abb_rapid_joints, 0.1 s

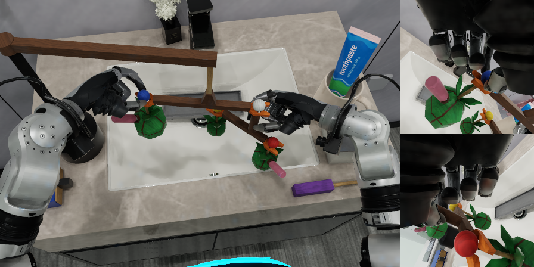R joints -36 -35 -1 13 5 2 58, 339 -82 155, -26 87 -42, -96 -28 0, 13, tips -7 -85 146, -10 -113 145, 6 -80 107, 19 -83 99, 33 -86 91. L joints -56 59 -20 -10 -20 44 -33, 371 96 210, 6 -82 -57, 100 6 1, 19, tips -5 78 145, -8 112 144, 7 78 106, 19 80 98, 33 85 91. Camera 76 30 669, 44 -4 -90, -8 -100 0
T_ROB_R: MoveAbsJ [-36.3,-35.0,-0.8,12.6,5.0,2.1,57.9], vmax, fine, tool0;
T_ROB_R: g_MoveTo 13.1;
T_ROB_R: Set_thumb [-6.8,-84.9,146.2];
T_ROB_R: Set_index [-10.1,-113.4,144.8];
T_ROB_R: Set_middle [5.9,-80.4,106.7];
T_ROB_R: Set_ring [19.4,-83.0,98.6];
T_ROB_R: Set_little [33.2,-86.4,91.3];
T_ROB_L: MoveAbsJ [-55.6,58.7,-19.9,-10.0,-19.6,43.6,-33.1], vmax, fine, tool0;
T_ROB_L: g_MoveTo 18.6;
T_ROB_L: Set_thumb [-4.8,78.1,145.5];
T_ROB_L: Set_index [-7.7,111.9,143.8];
T_ROB_L: Set_middle [6.7,77.7,106.0];
T_ROB_L: Set_ring [19.0,80.1,97.9];
T_ROB_L: Set_little [32.9,84.8,90.8];

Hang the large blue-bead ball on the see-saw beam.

T_ROB_R: g_MoveTo 0.0;
T_ROB_R: Set_thumb [-7.1,-84.3,146.5];
T_ROB_R: Set_index [-10.0,-113.2,144.8];
T_ROB_L: MoveAbsJ [-55.6,58.7,-20.0,-10.1,-19.6,43.6,-33.1], vmax, fine, tool0;
T_ROB_L: g_MoveTo 3.2;
T_ROB_L: Set_index [-7.7,111.7,143.8];
T_ROB_L: Set_little [32.9,84.9,90.7];
